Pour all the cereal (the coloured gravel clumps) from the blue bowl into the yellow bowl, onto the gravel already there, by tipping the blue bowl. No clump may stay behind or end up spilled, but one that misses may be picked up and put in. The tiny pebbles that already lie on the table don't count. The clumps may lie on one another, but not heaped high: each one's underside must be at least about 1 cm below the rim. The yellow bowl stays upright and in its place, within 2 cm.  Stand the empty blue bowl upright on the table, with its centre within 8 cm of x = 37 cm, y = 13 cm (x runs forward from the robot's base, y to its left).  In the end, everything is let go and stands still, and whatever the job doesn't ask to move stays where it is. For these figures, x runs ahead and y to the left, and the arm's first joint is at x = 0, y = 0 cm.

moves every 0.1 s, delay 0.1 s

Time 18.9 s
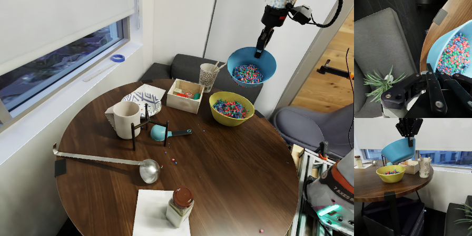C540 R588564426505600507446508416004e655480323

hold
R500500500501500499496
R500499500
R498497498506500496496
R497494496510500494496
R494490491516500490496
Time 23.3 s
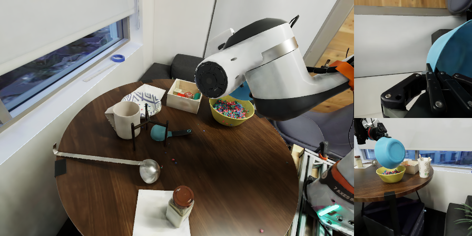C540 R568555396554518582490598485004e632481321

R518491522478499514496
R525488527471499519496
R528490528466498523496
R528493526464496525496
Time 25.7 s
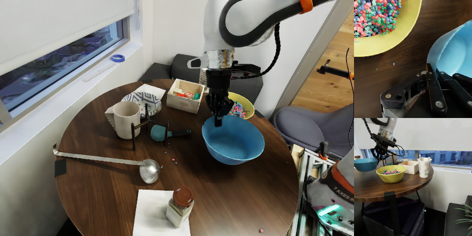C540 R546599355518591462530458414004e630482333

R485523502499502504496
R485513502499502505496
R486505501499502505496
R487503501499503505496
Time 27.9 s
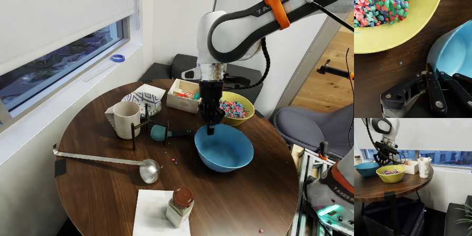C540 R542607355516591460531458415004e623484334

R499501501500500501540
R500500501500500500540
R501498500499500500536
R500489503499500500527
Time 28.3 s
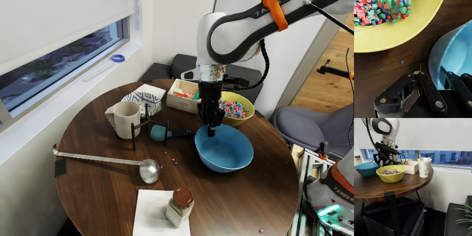C540 R541608356515591461531458415032e622484335

R499481507499500500516
R497466511499500500540
R497454513499500500535
R500440512499500499532
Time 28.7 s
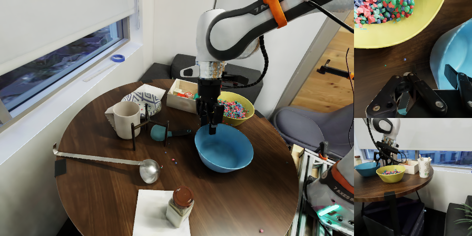C540 R539605358514591461531458415061e623484335

R503431511499500498522
R507433508500500498512
R509440506501500497500
R512456505502500496500
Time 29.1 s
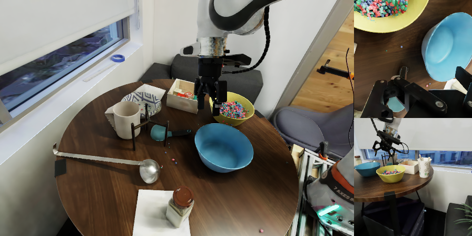C540 R536589360512590458533457416089e626483334

R513470504502500495500
R514482504502501494500
R514488504502501494500
R514490504502501495500
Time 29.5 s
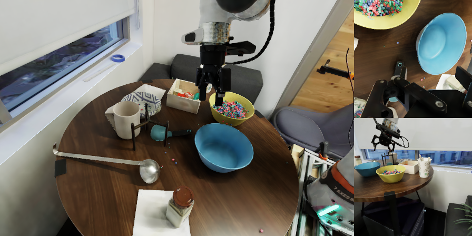C540 R536583360511590458534457416089e629482334

R513490504502501495500
R513490504502501495500
R513490504502501495500
R513490504502501495500
R513490504502501495500
R510490504502501496500
R507492502
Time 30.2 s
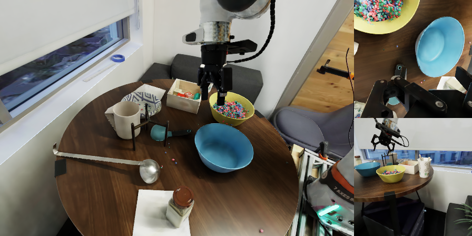C540 R538582361514590459532457416089e629482334

R504495501
R502498500
R502499500
hold
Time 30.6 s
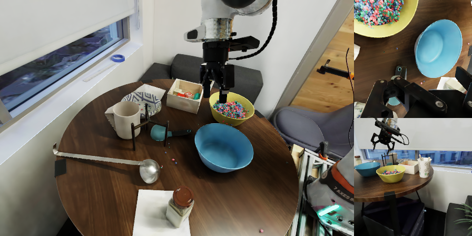C540 R539580361515590460531457415089e630482333

hold
hold
hold
hold
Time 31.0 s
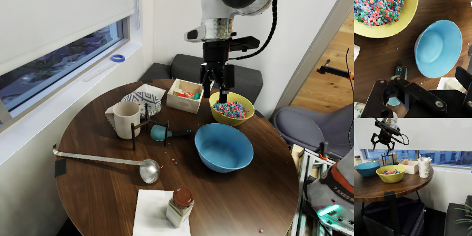C540 R539580361515590460531457415089e630482333

hold
hold
hold
hold
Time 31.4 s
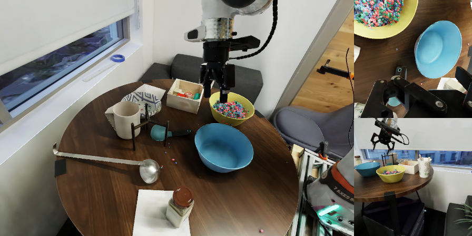C540 R540580361515590460531457415089e630482333

hold
hold
hold
hold
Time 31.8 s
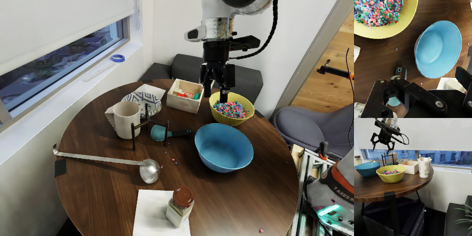C540 R540580361515590460531457415089e630482333

done
